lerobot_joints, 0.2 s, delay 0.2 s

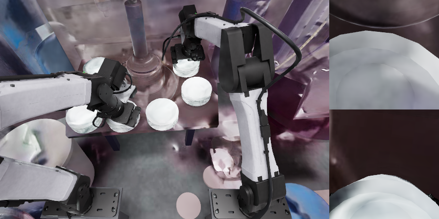R joints 16 138 119 -46 2 5, 550 -79 45, 42 8 -91, 18 -98 -1, 85. L joints -18 79 41 -33 -1 -1, 262 144 35, 30 -9 -95, -31 -95 0, 87. Camera -82 -9 561, 58 2 -81, 2 -100 -2
{"right_j1.pos": 15.6, "right_j2.pos": 138.2, "right_j3.pos": 118.9, "right_j4.pos": -45.5, "right_j5.pos": 1.7, "right_j6.pos": 4.9, "right_grip.pos": 91, "left_j1.pos": -18.3, "left_j2.pos": 79.4, "left_j3.pos": 40.8, "left_j4.pos": -32.9, "left_j5.pos": -0.5, "left_j6.pos": -0.7, "left_grip.pos": 93}

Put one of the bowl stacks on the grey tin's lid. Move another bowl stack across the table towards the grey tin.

{"right_j1.pos": 15.7, "right_j2.pos": 119.5, "right_j3.pos": 105.8, "right_j4.pos": -53.3, "right_j5.pos": 1.8, "right_j6.pos": 4.2, "right_grip.pos": 82, "left_j1.pos": -17.0, "left_j2.pos": 74.0, "left_j3.pos": 57.9, "left_j4.pos": -54.8, "left_j5.pos": 0.1, "left_j6.pos": 0.5, "left_grip.pos": 84}
